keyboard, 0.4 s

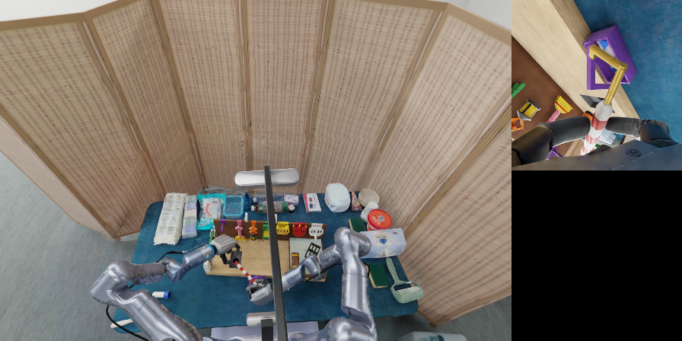R -24 1127 376, -24 67 70, -53 51 -67, 13, tips -10 103 112, -23 123 133, -28 81 85, -45 82 78, -63 85 73. L -122 1045 456, 37 87 -32, 54 7 84, 20, tips -5 94 117, 14 117 145, 16 84 79, 34 90 74, 51 88 66. Camera 1252, -2 73 69, 100 2 0

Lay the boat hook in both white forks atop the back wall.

R> x13 L> a4 f24 w7 i4 e5 j7 z7
